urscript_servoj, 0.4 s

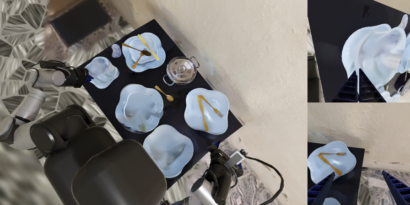R joints -10 -6 -7 -139 -15 88 -92, 433 -217 218, 80 14 -59, 14 -99 -4, 103. L joints 43 31 39 -107 75 57 37, 141 528 62, 50 5 -86, 86 9 51, 5. Camera 164 -13 1098, 15 19 -97, 78 -62 0
servoj([-0.1670, -0.1112, -0.1275, -2.4256, -0.2661, 1.5272, -1.6103]) # right
rq_move(0) # right
servoj([0.7496, 0.5445, 0.6776, -1.8697, 1.3133, 0.9995, 0.6414]) # left
rq_move(241) # left

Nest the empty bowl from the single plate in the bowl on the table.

servoj([0.7249, 0.5578, 0.6576, -1.8242, 1.3074, 1.0038, 0.6444]) # left
rq_move(255) # left
